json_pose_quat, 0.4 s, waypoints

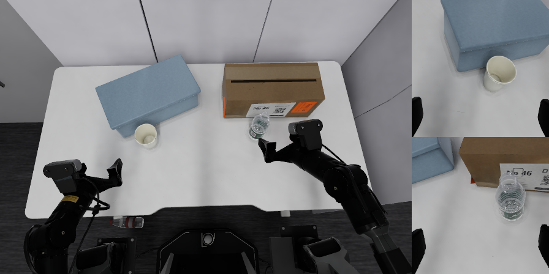R 294 -189 251, 65 36 -67, 24 -93 -26, 100. L 234 293 236, 79 -9 -60, 5 -98 20, 100. Camera 70 18 892, 34 -1 -94, -2 -100 1
{"right": {"position": [0.294, -0.189, 0.251], "rotation": [0.169, -0.912, -0.066, -0.369], "gripper": 0.100}, "left": {"position": [0.234, 0.293, 0.236], "rotation": [0.080, 0.892, 0.066, 0.439], "gripper": 0.100}}

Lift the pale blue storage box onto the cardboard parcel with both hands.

{"right": {"position": [0.432, -0.066, 0.256], "rotation": [0.271, -0.896, -0.086, -0.341]}, "left": {"position": [0.337, 0.326, 0.216], "rotation": [0.117, 0.889, 0.146, 0.417]}}
